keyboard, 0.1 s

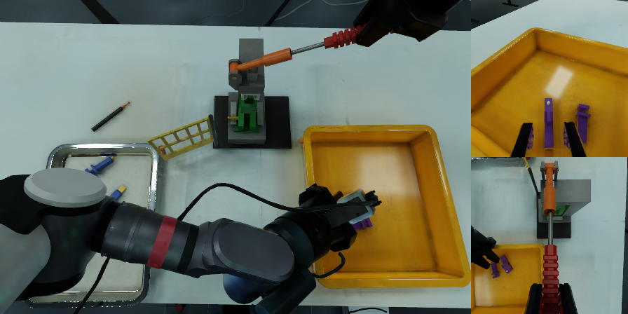R 175 276 261, -30 95 0, 1 0 100, 16. L 215 518 55, 76 50 42, 48 0 -87, 31. Camera 612, 1 96 29, 100 -1 0

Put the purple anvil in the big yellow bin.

R> a1 x16
